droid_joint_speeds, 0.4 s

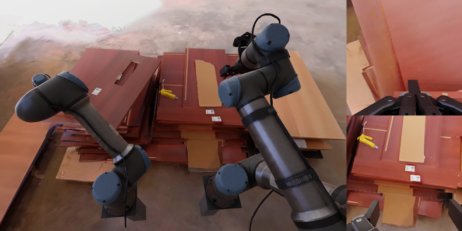R joints -72 -54 -112 -76 82 14, 376 -305 642, 46 0 -89, 2 -100 1, 88. L joints -43 -140 -77 -49 91 -20, 612 710 178, 3 6 -100, 91 -42 0, 0. Camera -198 -14 1201, 57 -2 -82, -6 -100 -2

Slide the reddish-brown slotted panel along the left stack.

[0.00, 0.00, 0.00, 0.00, 0.00, 0.00, 0.00, -0.01, 0.05, -0.10, 0.06, 0.01, -0.03, 1.00]
